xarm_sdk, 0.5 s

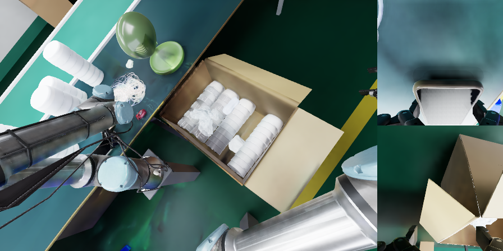R 788 -191 -3, -15 73 -67, -98 -20 1, 87. L -31 549 22, -71 5 -70, -7 -100 -1, 81. Camera 263 -49 698, 3 40 -92, 60 -74 -31
right.set_servo_cartesian([788.1, -190.6, -3.3, 179.5, 47.9, -79.1])
right.set_gripper_position(848)
left.set_servo_cartesian([-31.3, 548.7, 21.8, -179.4, 45.2, -3.7])
left.set_gripper_position(786)

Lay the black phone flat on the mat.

right.set_servo_cartesian([788.1, -190.5, -3.3, 179.5, 47.9, -79.1])
left.set_servo_cartesian([-31.8, 548.3, 15.9, -180.1, 45.4, -3.8])
left.set_gripper_position(850)
